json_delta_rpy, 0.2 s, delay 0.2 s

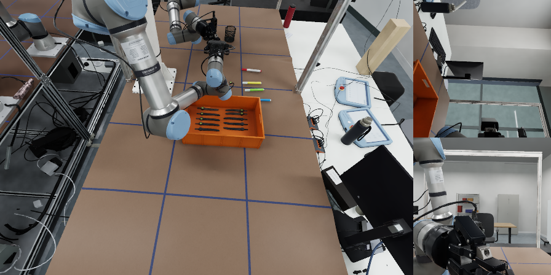R 407 -49 342, 1 100 -1, 100 -1 0, 31. L 408 -26 340, 61 -79 0, 1 1 100, 20. Camera 394 -1140 1009, -1 56 -83, 100 6 3

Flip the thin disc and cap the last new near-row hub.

{"right": {"position": {"x": -0.2, "y": -0.9, "z": -0.2}, "rotation": {"roll": 0.1, "pitch": 0.0, "yaw": 0.5}, "grip": 0.01}, "left": {"grip": 0.00}}
